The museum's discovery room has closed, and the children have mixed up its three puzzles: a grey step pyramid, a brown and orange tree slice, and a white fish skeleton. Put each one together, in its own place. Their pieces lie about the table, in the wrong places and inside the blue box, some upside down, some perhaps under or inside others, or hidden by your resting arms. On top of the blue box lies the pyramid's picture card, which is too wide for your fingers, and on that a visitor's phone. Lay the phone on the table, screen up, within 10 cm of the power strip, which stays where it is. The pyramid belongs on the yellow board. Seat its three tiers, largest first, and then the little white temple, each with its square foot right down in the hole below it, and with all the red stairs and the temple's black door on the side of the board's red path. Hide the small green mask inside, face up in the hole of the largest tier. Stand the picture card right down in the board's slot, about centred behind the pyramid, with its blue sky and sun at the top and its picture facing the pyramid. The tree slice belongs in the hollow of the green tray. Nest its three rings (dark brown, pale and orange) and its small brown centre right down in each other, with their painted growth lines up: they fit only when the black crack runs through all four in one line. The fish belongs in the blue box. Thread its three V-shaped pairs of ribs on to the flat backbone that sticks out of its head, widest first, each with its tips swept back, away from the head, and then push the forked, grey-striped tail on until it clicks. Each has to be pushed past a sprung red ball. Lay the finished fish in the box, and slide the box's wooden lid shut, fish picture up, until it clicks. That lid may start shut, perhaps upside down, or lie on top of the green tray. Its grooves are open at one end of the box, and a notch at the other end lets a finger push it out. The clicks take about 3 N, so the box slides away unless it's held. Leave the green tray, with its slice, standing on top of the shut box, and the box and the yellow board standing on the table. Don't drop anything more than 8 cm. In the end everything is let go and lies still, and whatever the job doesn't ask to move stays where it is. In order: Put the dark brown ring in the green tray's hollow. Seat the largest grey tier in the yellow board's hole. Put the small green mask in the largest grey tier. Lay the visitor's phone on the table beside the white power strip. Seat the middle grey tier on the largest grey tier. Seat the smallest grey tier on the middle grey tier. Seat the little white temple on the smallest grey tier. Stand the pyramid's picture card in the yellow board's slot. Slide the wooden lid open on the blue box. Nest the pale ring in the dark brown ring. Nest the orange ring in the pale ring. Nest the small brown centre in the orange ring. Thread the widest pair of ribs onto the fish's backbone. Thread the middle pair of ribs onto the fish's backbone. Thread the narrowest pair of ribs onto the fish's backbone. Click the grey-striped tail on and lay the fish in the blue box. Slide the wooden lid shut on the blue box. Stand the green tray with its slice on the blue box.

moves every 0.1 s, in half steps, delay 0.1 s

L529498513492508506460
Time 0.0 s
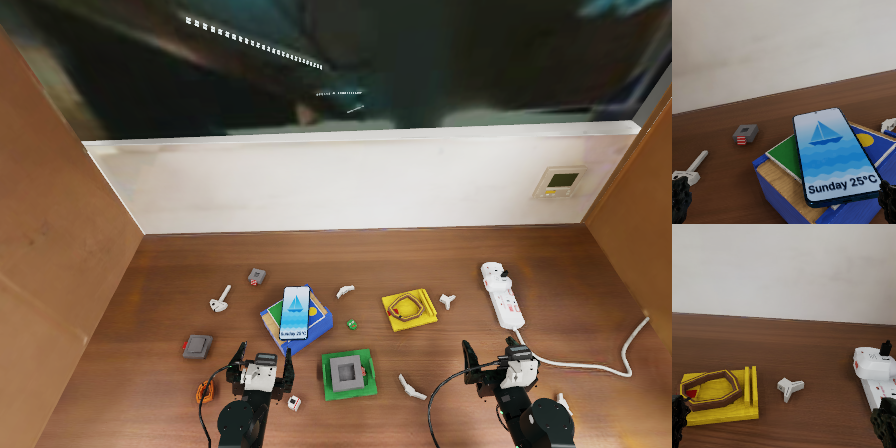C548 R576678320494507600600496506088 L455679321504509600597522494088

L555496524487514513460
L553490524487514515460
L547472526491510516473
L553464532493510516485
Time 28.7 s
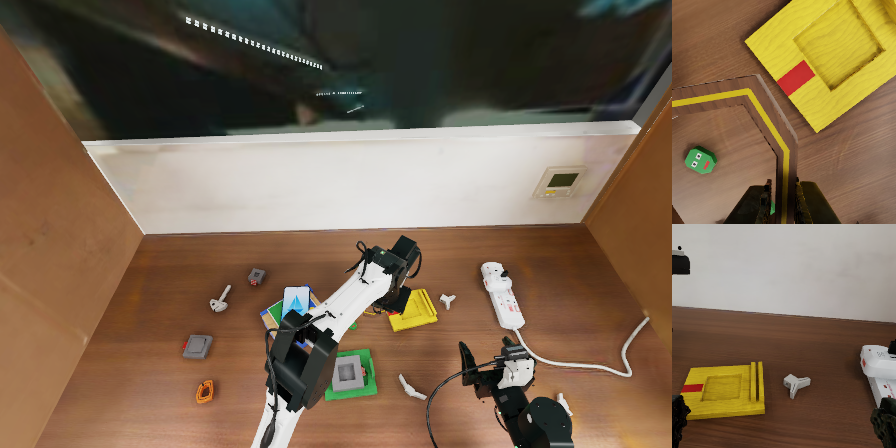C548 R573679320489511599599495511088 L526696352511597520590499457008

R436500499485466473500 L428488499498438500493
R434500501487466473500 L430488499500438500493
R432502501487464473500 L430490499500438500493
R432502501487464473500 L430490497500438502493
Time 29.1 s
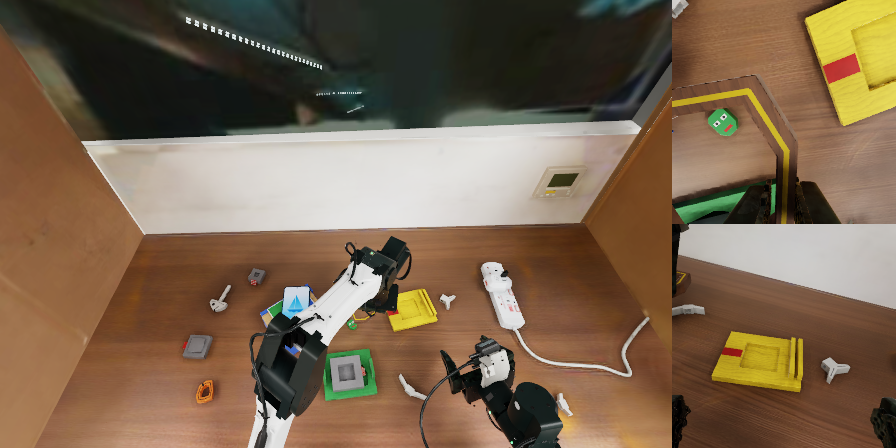C548 R563683320474526593594485531088 L518694351505598521599498484008

R432500501487464473500 L430490497500438502493
R428500501487462475500 L430492497500440502493
R426502499487462475500 L430492497500440500493
R428502499487462477500 L430492497500438500493
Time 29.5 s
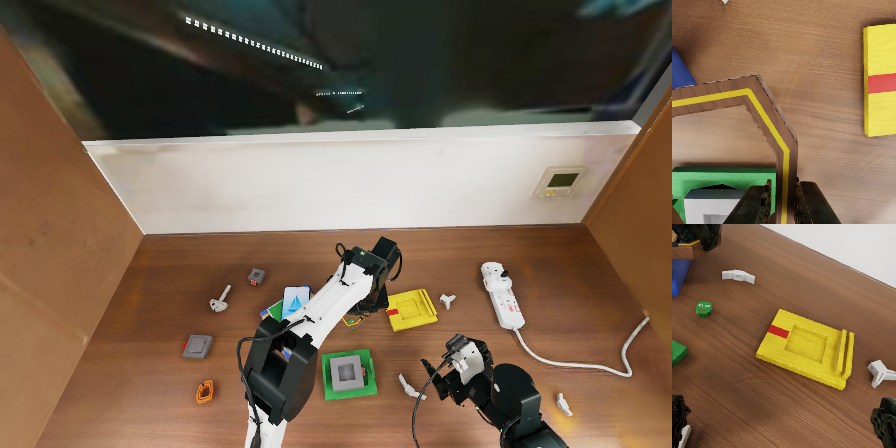C548 R551687320460541582583478551088 L510693349499598521599498512008

R428502499489462476500 L430492495500438502493
R430502501489462476500 L432492495500440502493
R426504501487460477500 L432494493500440502493
R426502501487460479500 L430494495500440502493
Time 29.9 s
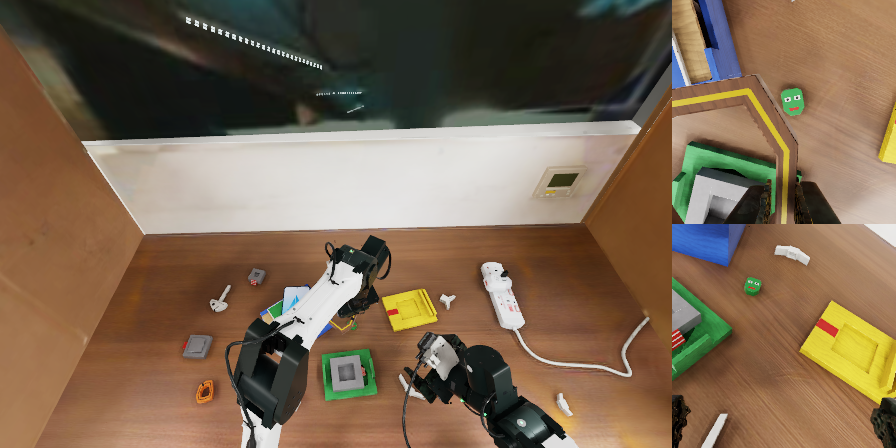C548 R540691319452556568568474569088 L502691348495598519592497540008

R424502499487460481500 L430494493500438502493
R424506497485458481500 L432494493502438502493
R422502500487458483500 L432494491502440502493
R422504500485458483500 L432494491500440502493
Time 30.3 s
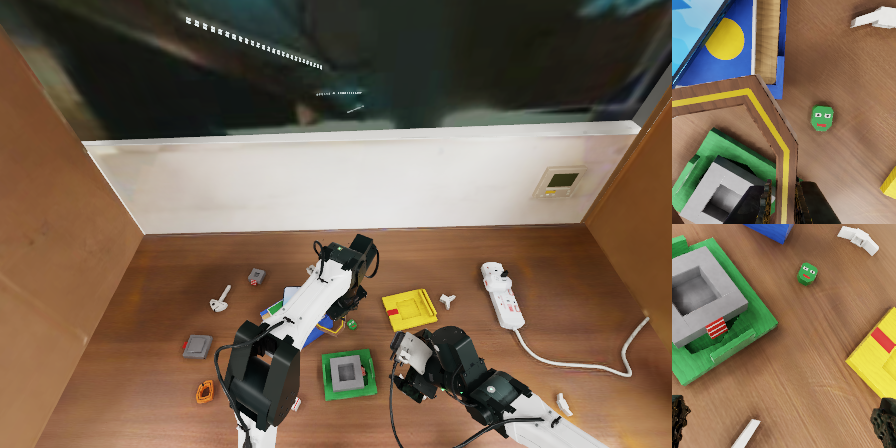C548 R530696319450571550549476584088 L494690347490598516577497564008

R422506498485458483500 L432496491500440502493
R422508498485458483500 L432496491500440504493
R422508498485458483500 L433496489500440504493
R422510498485458485500 L433496489500440504493
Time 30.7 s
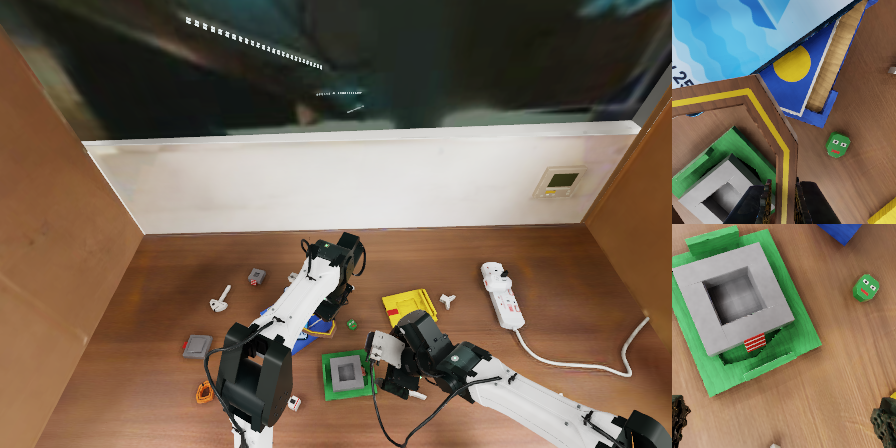C548 R519700319453583530529482594088 L486689345486598512556498583008

R422512498485458485500 L433496489500440502493
R424516495483458485500 L437498487500442500493
R424518495481458485500 L443498485498442498493
R428526495481458485500 L443498483496442498493
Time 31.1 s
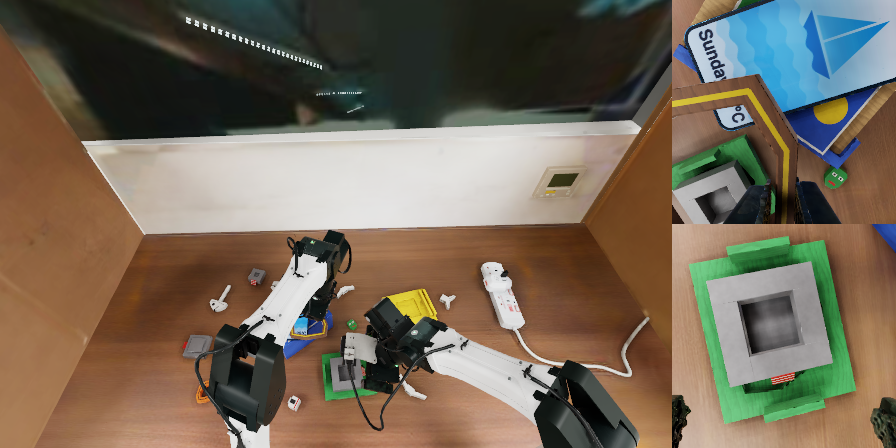C548 R509704318460591511508492599088 L478688344484598507530498595008

R432530495481458487500 L443498483498442498493
R452520494488468495500 L459498488500458498493
R472516499498482502500 L461498488500458498493
R488512503502494506500 L457498484496454498493
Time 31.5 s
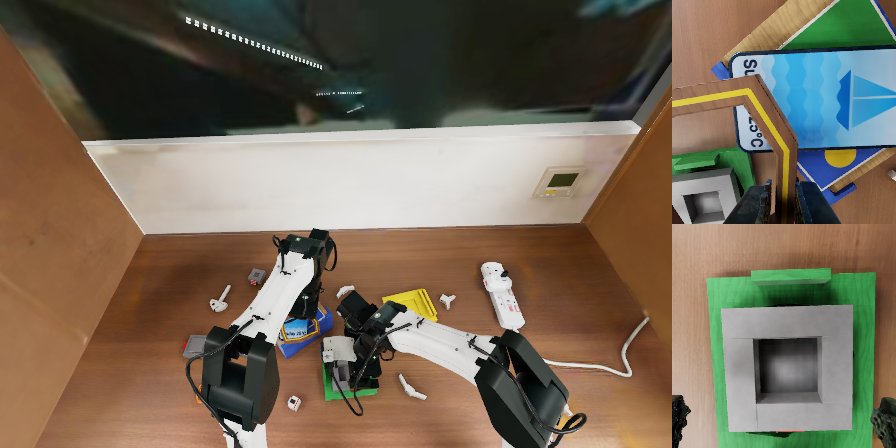C548 R501710318469595496491501600088 L471687343483598503506498600008

R490510502 L461502486496462498493
R500512494 L464500492498464498493
R504514490 L468498491500466498493
R504514490 L472496491500470498493
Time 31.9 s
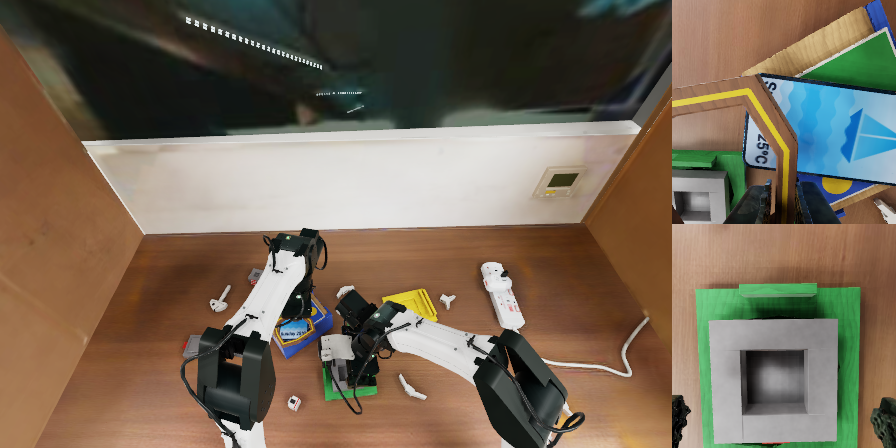C548 R499709320466594499490498600088 L467687341483599499488499599008

R503514488 L478504495498478500493
R504514490 L486510497496486500493
R502510490 L490516498496492502493
R500506494 L488522501494494504493
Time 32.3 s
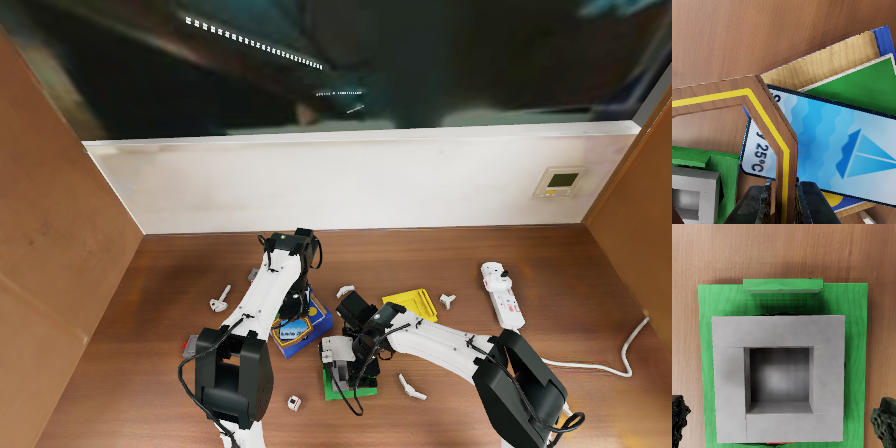C548 R500710319467594498490499599088 L465686341483599498479499598008

R500506494 L488526501492494504493
R500506496 L488530503492494506493
L488530503490496506493
L488528501490496504493
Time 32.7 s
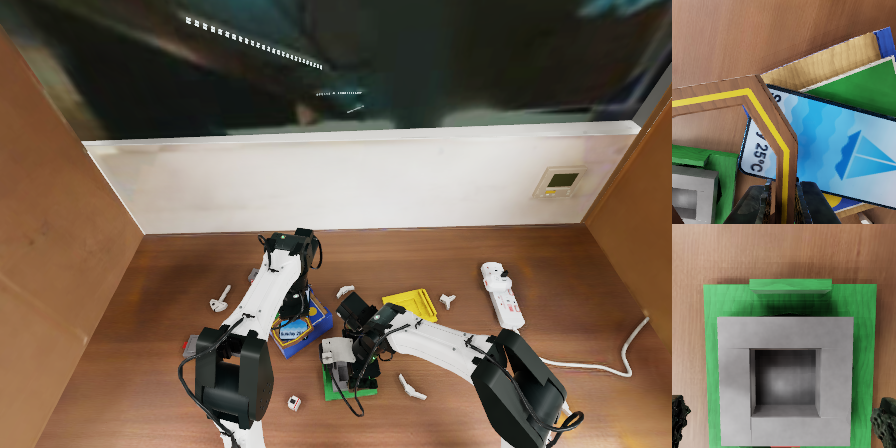C548 R500711318467594496489500599088 L465687341483599497477499597008

L488524503492498504493
L488520501494498504493
L488520501494498504493
L488520501494498504493
L488520501494498504493
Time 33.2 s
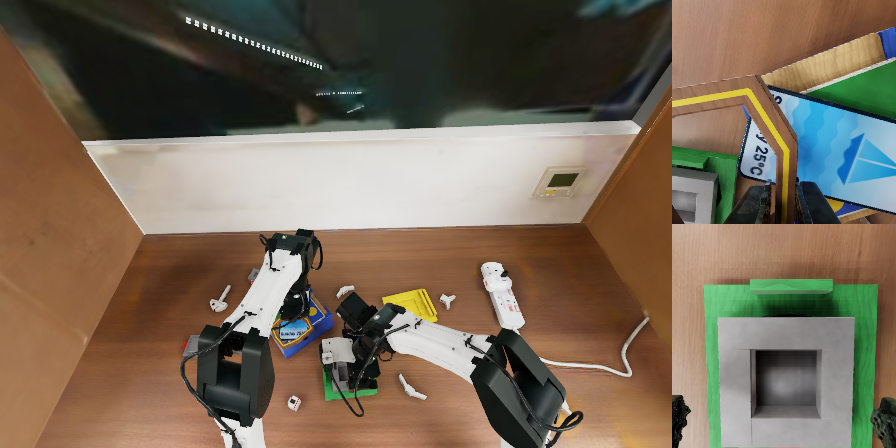C548 R500711318466594496489500599088 L465688341483598496477500597008

L490514498494498504493
L492508498
L496504500
hold
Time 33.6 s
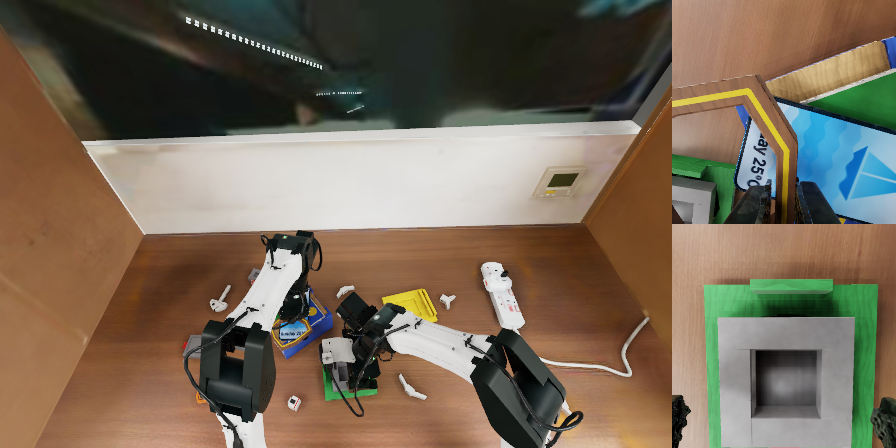C548 R500711318466594496489500599088 L464690341481598494476502597008

hold
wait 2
R498506502
R496510502
R496514502
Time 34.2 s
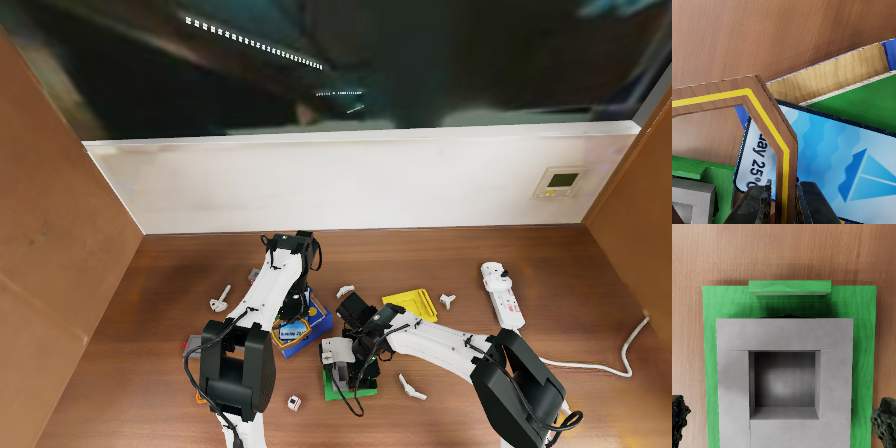C548 R500711318466594497489500599088 L463690341481598494476502597008

R498516500
R498514500
R498510498
R498508498
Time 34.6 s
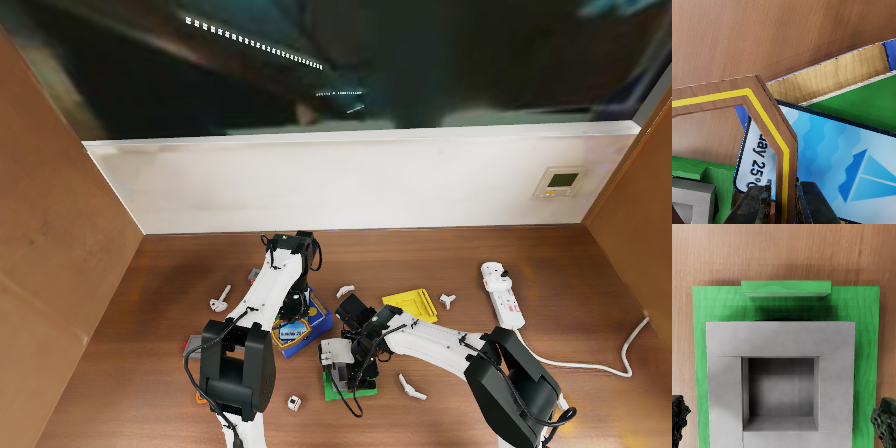C548 R499714319466594497489500599088 L463690341481598493476502597008

R498504498
hold
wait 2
R498510498
R498516498
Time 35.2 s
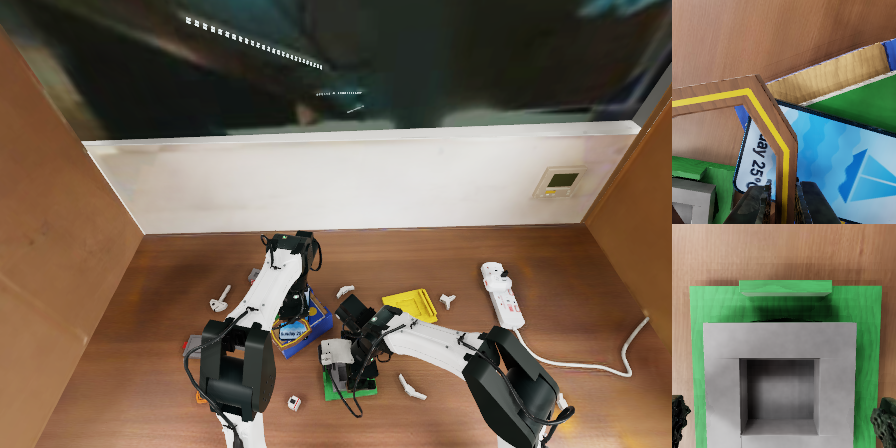C548 R499715319466594497489500599088 L463690341481598493476502597008

R498520496
R498518496
R498512496
R498512496
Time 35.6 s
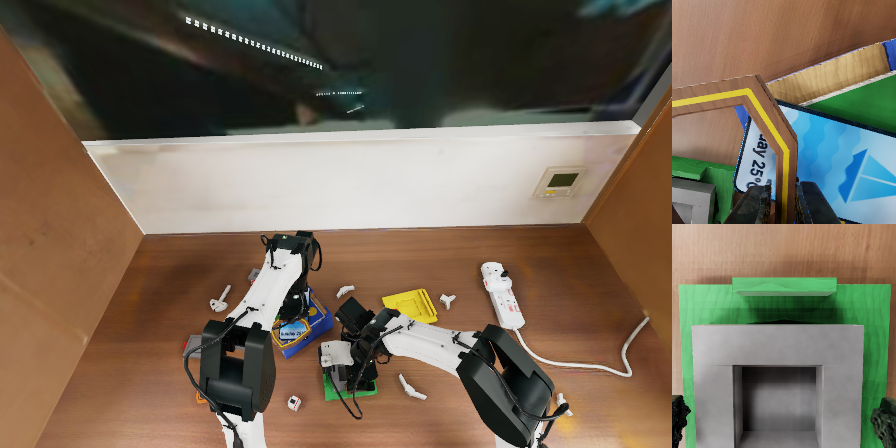C548 R499717319466594497489500599088 L463690341481598493476502597008

R496512498
R498510496
R498508496
R498504496
